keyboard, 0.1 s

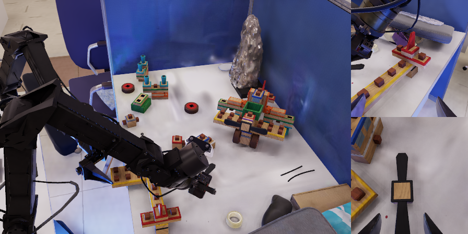R 56 673 577, 41 72 56, 81 0 -59, 46. L -136 645 573, 73 18 -66, -67 1 -74, 77. Camera 740, 0 63 78, 100 0 0

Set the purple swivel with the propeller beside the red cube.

R> d1 f3
